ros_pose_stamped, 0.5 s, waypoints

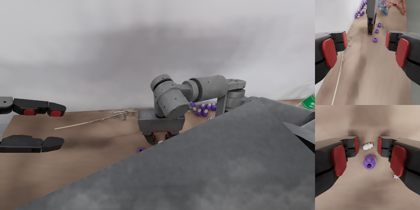R 372 -153 14, 0 -1 -100, -41 -91 0, 65. L 471 189 309, -13 -78 -61, -98 19 -4, 106. Base. Head -25 55. Camera 126 -28 778, 50 -22 -84, -42 -91 -1
right_pose: {position: {x: 0.3725, y: -0.1534, z: 0.0142}, orientation: {x: 0.978, y: -0.207, z: 0.002, w: 0.003}}
right_gripper: {position: 0.0646}
left_pose: {position: {x: 0.4715, y: 0.1887, z: 0.3087}, orientation: {x: 0.564, y: -0.699, z: 0.293, w: 0.329}}
left_gripper: {position: 0.1060}
base: {forward: 0.0000, left: 0.0000, turn_left: 0.000}
head: {pan: -0.437, tilt: 0.960}

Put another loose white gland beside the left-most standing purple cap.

right_pose: {position: {x: 0.3724, y: -0.1546, z: 0.0197}, orientation: {x: 0.978, y: -0.209, z: -0.001, w: -0.001}}
right_gripper: {position: 0.1058}
left_pose: {position: {x: 0.4714, y: 0.1885, z: 0.3088}, orientation: {x: 0.568, y: -0.697, z: 0.295, w: 0.324}}
left_gripper: {position: 0.1056}
base: {forward: 0.0000, left: 0.0000, turn_left: -0.002}
head: {pan: -0.434, tilt: 0.957}
